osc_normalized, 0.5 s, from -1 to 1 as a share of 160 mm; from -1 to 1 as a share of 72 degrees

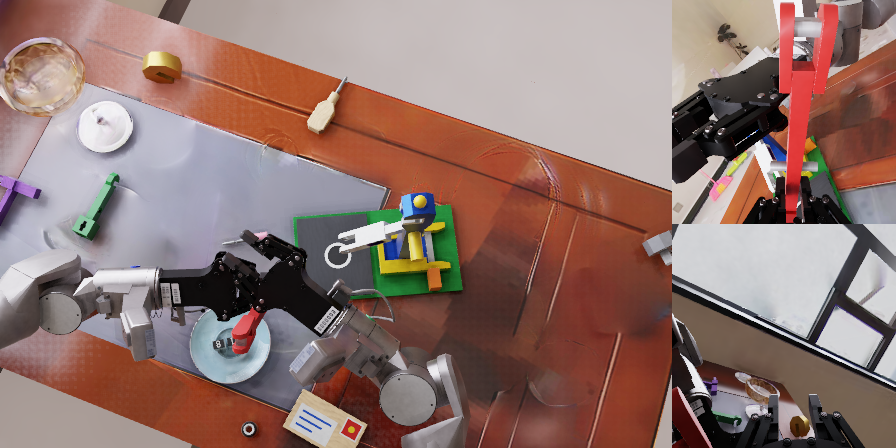R 337 153 242, 27 94 19, 83 -33 46, 28. L 327 125 145, 39 -92 -4, -73 -28 -62, 13. Camera 149 -37 1093, 29 11 -95, 35 -94 0

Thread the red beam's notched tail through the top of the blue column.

[-0.009, 0.005, -0.006, 0.000, 0.003, 0.000, 0.17, 0.127, 0.139, 0.092, -0.419, 0.285, 0.276, 1.00]
